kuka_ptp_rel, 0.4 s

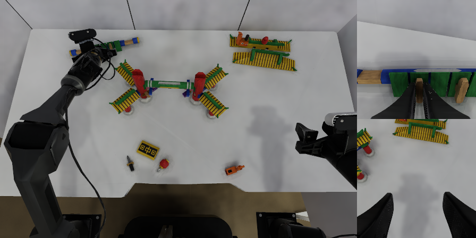R joints -9 50 -48 10 47 -15, 257 -315 234, 71 4 -71, 6 -100 0, 57. L joints -7 131 -96 49 20 -60, 599 290 31, 71 16 -69, 22 -97 0, 8. Camera 121 4 750, 29 0 -96, 0 -100 0

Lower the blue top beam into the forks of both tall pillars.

R: PTP_REL {A1 6.23, A2 0.28, A3 -0.37, A4 -1.74, A5 -0.86, A6 -17.15}
R: GRIP(46.6)
L: PTP_REL {A1 0.33, A2 -11.04, A3 7.02, A4 -6.09, A5 2.32, A6 2.16}
L: GRIP(0.0)
